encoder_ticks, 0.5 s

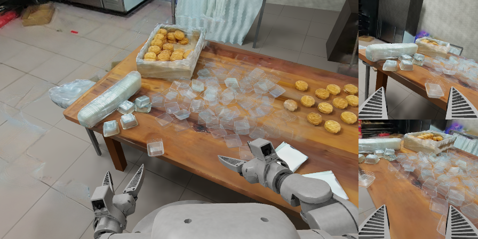R joints -104 -19 4 -163 5 -68 16, 433 -149 152, 78 30 -54, 41 -91 9, 107. L joints 135 -5 -1 -143 -11 5 -5, 380 224 126, 96 -3 -27, 4 -97 24, 113. Camera -58 38 848, 68 0 -73, -2 -100 -2
870,1833,2090,199,2109,1272,2225,107,3584,1995,2035,419,1917,2103,1996,113

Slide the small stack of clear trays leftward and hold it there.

1139,1706,1971,316,2225,1143,2237,99,3509,2023,2061,567,1963,1980,1996,113
